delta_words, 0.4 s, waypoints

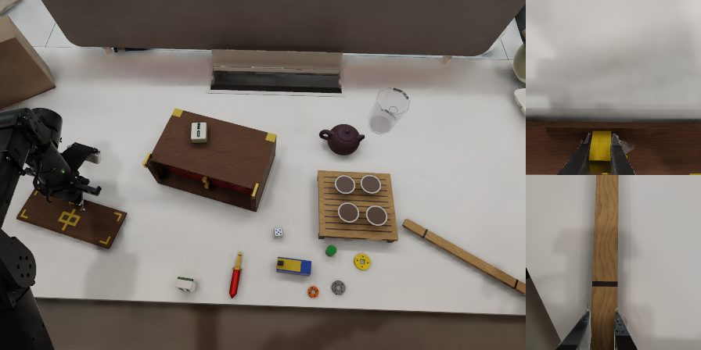R 561 724 85, -47 83 31, 54 0 84, 20. L -426 719 282, -5 98 -17, 96 0 -29, 14. Camera 750, 0 90 44, 100 0 0

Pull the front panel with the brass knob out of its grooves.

R right 1 down 9 away 1 tipaway 0 close 20 L right 1 down 8 away 2 tipaway 0 close 14
